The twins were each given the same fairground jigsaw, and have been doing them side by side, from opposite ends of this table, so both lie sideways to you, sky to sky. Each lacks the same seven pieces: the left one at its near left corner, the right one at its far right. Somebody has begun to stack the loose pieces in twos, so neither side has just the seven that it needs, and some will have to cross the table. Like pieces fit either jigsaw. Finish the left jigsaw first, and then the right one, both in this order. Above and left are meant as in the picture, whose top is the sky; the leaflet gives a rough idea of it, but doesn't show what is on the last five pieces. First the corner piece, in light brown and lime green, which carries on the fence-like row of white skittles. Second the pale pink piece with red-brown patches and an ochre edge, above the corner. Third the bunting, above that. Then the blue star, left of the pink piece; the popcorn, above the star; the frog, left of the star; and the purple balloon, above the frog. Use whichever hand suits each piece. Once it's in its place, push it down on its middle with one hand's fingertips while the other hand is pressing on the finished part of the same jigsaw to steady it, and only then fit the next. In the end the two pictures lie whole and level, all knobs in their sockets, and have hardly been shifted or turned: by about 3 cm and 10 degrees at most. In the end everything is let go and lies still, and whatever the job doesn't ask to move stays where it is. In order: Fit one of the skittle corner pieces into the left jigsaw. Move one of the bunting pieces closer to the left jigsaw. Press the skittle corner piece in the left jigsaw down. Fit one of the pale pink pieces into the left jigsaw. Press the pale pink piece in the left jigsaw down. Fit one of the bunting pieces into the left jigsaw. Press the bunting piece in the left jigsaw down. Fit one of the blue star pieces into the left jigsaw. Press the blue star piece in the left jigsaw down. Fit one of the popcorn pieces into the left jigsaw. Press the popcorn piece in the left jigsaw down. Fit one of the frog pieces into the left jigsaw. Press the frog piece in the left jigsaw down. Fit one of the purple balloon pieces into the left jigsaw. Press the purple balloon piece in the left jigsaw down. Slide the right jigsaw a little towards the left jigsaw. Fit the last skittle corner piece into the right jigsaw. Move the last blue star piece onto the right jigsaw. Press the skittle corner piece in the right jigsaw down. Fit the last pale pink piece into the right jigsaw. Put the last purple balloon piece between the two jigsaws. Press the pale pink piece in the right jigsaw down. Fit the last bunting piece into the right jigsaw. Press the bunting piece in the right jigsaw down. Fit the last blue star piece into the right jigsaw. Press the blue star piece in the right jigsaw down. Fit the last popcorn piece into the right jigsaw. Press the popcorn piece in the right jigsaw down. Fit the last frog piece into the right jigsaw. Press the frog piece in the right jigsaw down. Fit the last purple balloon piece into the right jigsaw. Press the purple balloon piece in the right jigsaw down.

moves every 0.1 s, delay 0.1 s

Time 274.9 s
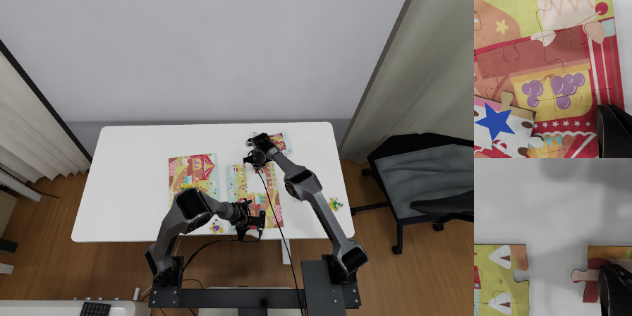C560 R518788399499600500600501508000 L502788329518598511486513402000

R508531485493500496500 L496513498
R508531485493500496500 L496513498
R508531485493500496500 L496513499
R508530485494500496500 L496513498
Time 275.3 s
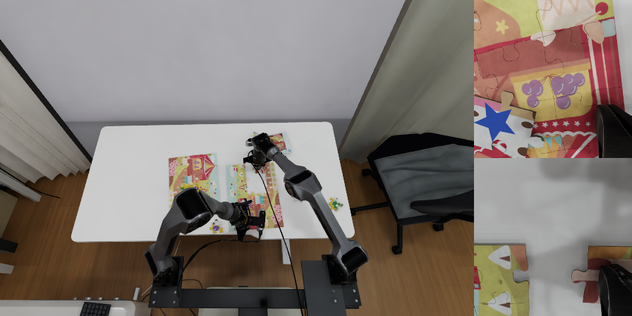C560 R518788399500600500600500508000 L502788329517598511486514402000

R508530485494500496500 L496513498
R508527486494500497500 L496512498
R507524487495500497500 L496512498
R507522488495500497500 L496513499
R506519489495500497500 L497513498
